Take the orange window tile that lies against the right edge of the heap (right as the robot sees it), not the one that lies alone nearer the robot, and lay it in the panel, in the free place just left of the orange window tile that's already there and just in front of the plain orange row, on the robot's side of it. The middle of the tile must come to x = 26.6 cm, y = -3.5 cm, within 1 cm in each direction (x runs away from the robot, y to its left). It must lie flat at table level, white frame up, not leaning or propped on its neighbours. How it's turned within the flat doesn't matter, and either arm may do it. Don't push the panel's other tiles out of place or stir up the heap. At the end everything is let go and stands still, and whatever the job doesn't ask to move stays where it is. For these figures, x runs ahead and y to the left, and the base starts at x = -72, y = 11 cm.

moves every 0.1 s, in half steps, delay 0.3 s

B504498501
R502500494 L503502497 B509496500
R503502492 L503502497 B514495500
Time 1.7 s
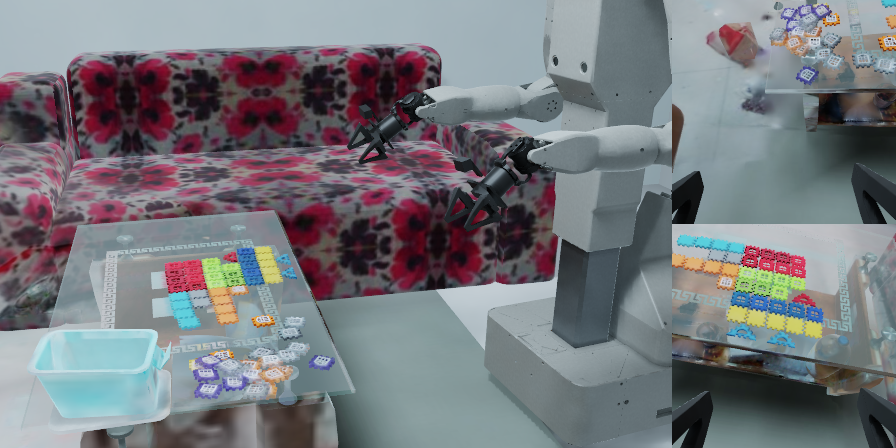C520 R513638785421559484468482593089e659608826 L564640646429562468470514594089e704608702 E500551

R502500494 L503502497 B517493500
L503502499 B518493500
B519493500
B519493500
B519493500
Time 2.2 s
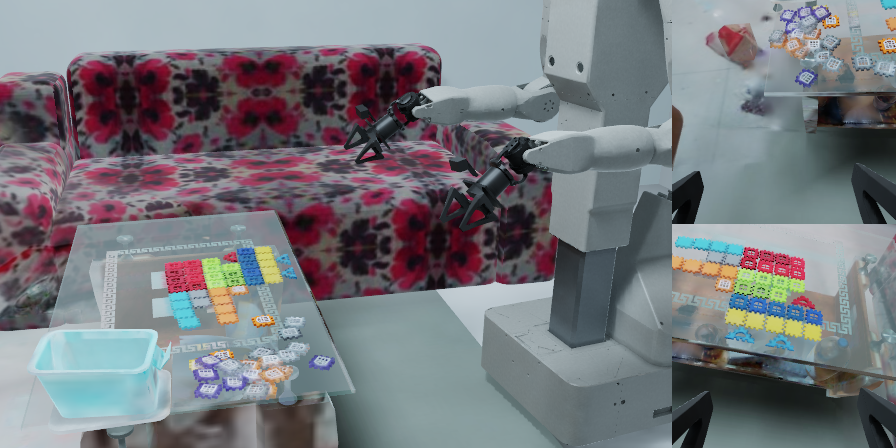C520 R509638785421559484468482593089e656608826 L561640646429562468470514594089e701608702 E500551

B519492500
B519492500
B519492500
B519492500
B519493500
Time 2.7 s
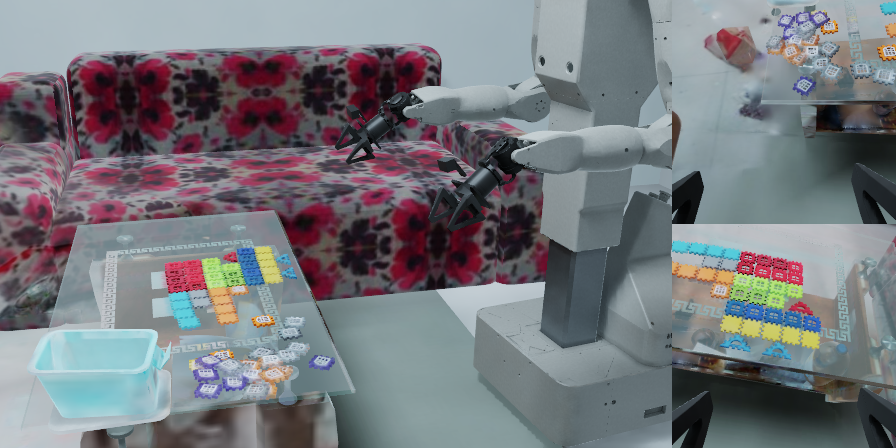C520 R503638785421559484468482593089e650608826 L555640646429562468470514594089e695608702 E500551

B518493500
B518493500
B518493500
B519492500
B519492500
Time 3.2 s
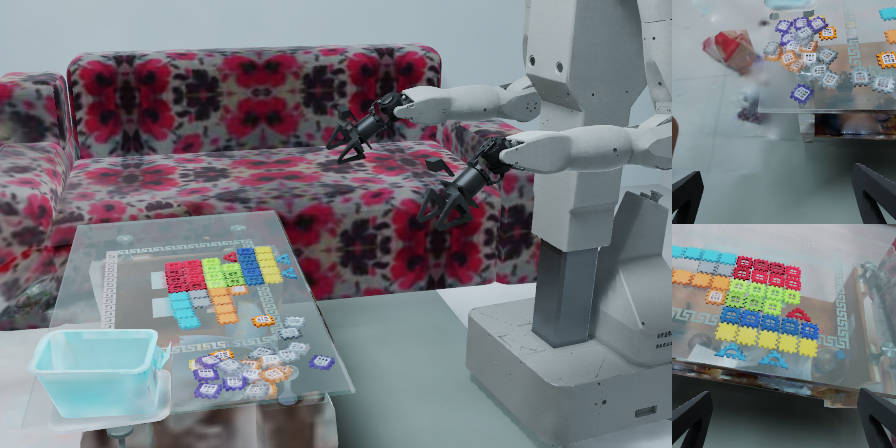C520 R496638785421559484468482593089e643608826 L548640646429562468470514594089e688608702 E500551

B519492500
B519492500
B519493500
B519493500
B519493501
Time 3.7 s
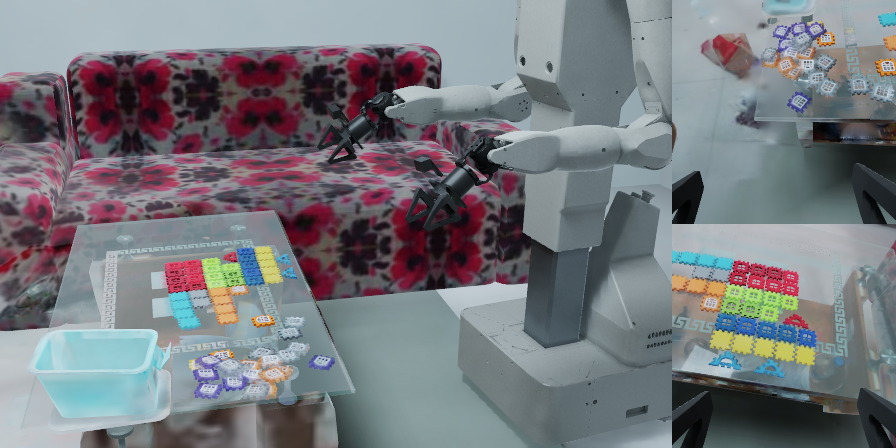C520 R490638785421559484468482593089e636608826 L541640646429562468470514594089e682608702 E500551

B519493500
B518492500
B518492500
B518492500
B519493500
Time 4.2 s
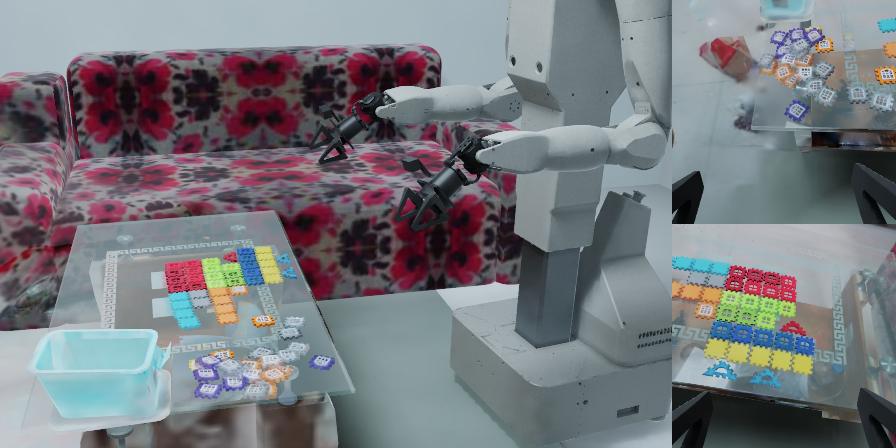C520 R483638785421559484468482593089e630608826 L535640646429562468470514594089e676608702 E500551

B519493500
B519493500
B519493500
B519492500
B519492500
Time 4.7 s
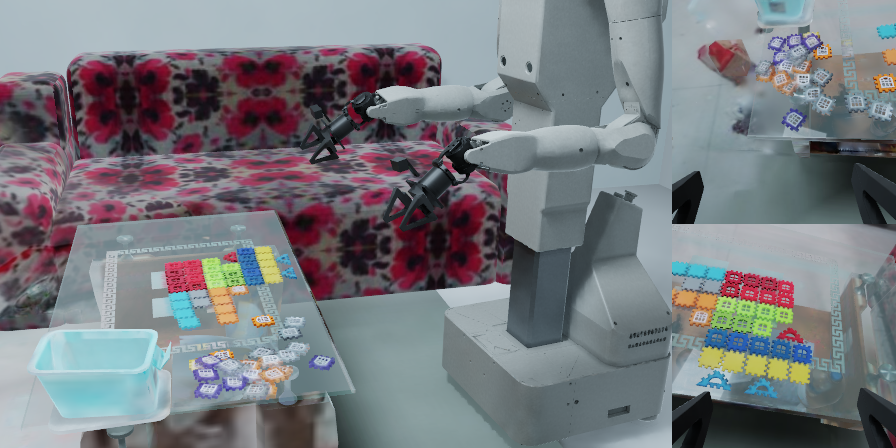C520 R477638785421559484468482593089e624608826 L529640646429562468470514594089e669608702 E500551

B519492500
B519493500
B518493500
B518493500
B518493500
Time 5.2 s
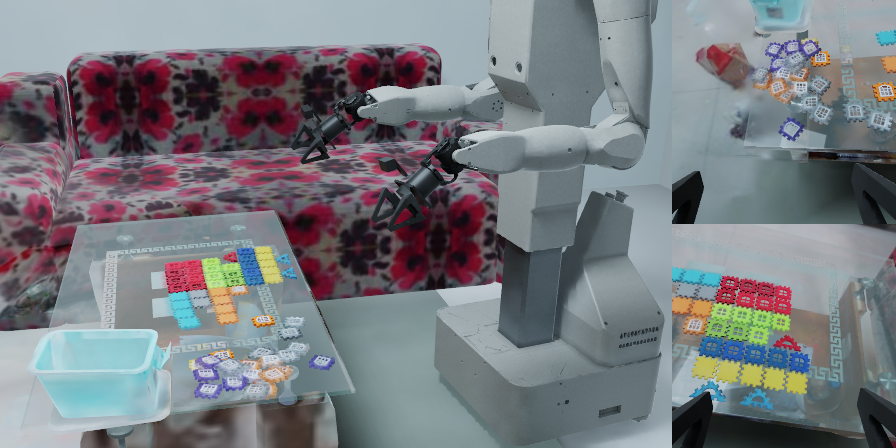C520 R471638785421559484468482593089e617608826 L522640647429562468470514594089e663608702 E500551

B519492500
B519492500
B519492500
B519492500
B519493500
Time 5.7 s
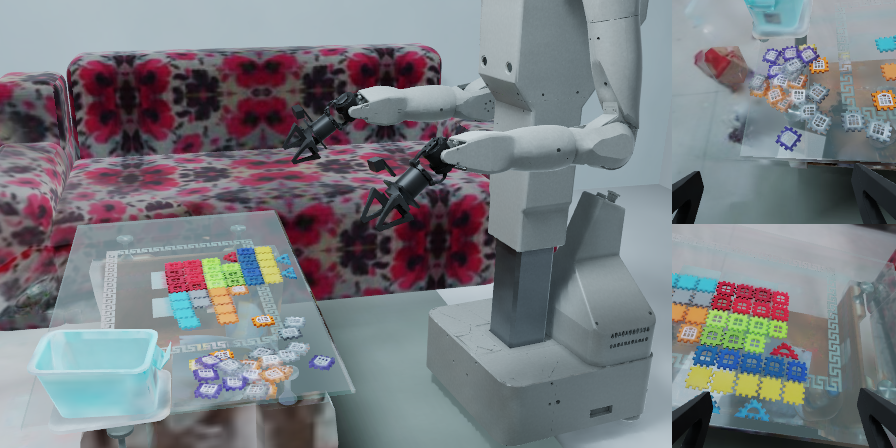C520 R465638785421559484468482593089e612608826 L517640647429562468470514594089e657608702 E500551

B519493500
B519493500
B519493500
B518492500
B518492500
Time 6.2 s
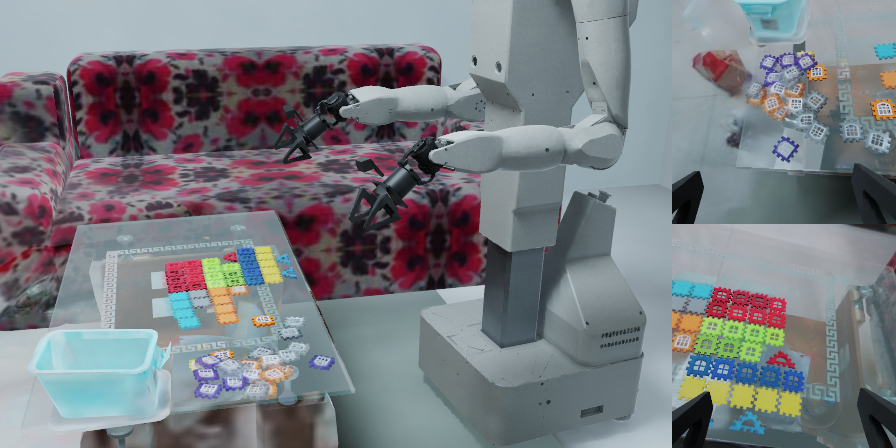C520 R458638785421559484468482593089e605608826 L510640647429562468470514594089e650608702 E500551

B518492500
B519493500
B519493500
B519493500
B519492500
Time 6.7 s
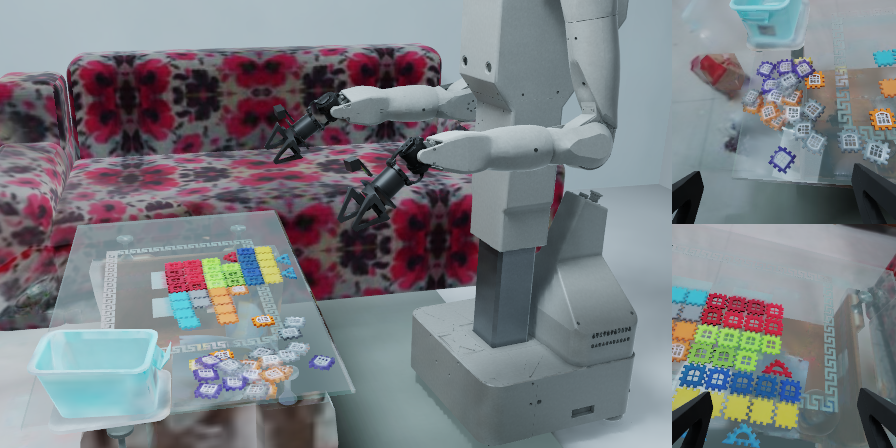C520 R452638785421559484468482593089e598608826 L503640647429562468470514594089e644608702 E500551

B519492500
B519492500
B519493500
B519493500
B519493500
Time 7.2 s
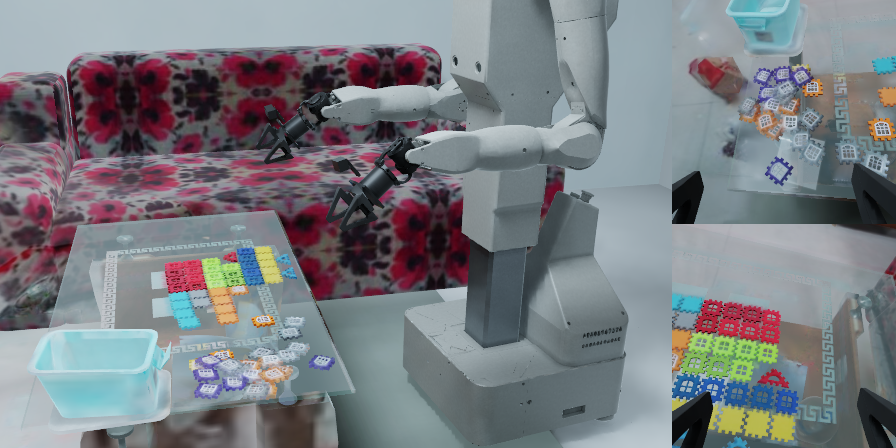C520 R446638785421559484468482593089e593608826 L498640647429562468470514594089e638608702 E500551

B519493500
B519492500
B518492500
B518492500
B518492500
